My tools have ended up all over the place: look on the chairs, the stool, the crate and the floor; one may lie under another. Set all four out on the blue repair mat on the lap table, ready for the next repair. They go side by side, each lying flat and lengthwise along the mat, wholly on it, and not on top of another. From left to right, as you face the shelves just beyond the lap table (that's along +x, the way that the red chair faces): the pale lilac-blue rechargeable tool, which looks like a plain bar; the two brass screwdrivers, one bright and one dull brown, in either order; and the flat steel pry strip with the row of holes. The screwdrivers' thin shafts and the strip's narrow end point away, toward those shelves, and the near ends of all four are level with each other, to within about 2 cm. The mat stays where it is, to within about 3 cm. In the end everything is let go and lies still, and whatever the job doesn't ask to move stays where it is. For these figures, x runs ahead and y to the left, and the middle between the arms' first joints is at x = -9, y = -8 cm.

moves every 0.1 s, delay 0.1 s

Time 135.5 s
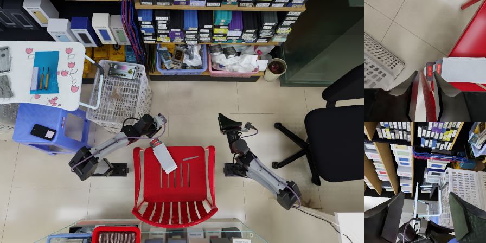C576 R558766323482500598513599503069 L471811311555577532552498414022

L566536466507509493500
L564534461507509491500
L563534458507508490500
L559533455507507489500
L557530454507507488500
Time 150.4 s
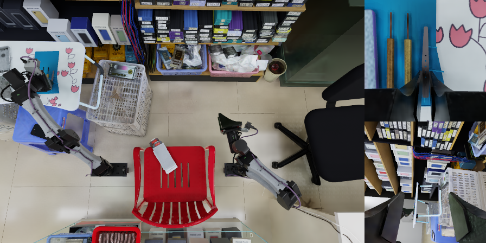C576 R558766323482500598513599503069 L333761364497568574600499504010

L502493501505499505500
L501496501504498504500
L501497501503499503500
L501498501502498502500
L501498501502499502500
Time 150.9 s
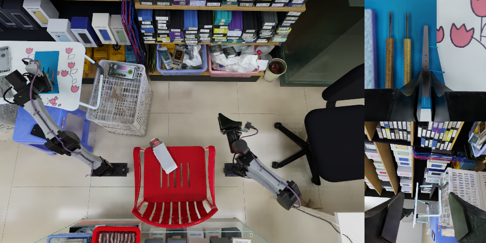C576 R558766323482500598513599503069 L333762364496566575600501504010

L501498501
L501498501501499502507
L501498501501499502507
L501498501501498502506
L501497500
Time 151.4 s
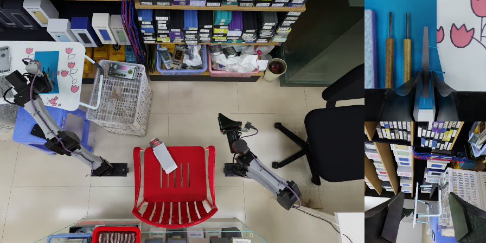C576 R558766323482500598513599503069 L333762364496565576600502504015

L500495499
L500493499
L500487499
L500482498
L501476495
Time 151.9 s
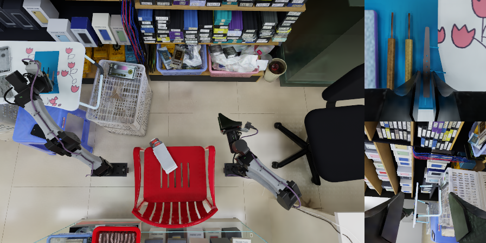C576 R558766323482500598513599503069 L332760364494564577600503505016

L502480492
L503490486496499497500
L502497482494500496500
L502500476494500495500
L501495470495500496500
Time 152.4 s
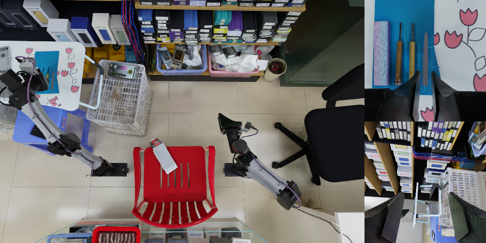C576 R558766323482500598513599503069 L333749361492561579600506506016

L502493465496501497518
L506485461498502498518
L511479463500503499528
L513477465501504499519
L514483474500504499529
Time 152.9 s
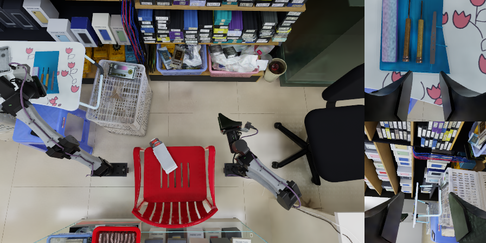C576 R558766323482500598513599503069 L331747350490564576600505509046

L513491482499504498519
L511495489499504497510
L510494491500503498500
L508492493501503498500
L507492494
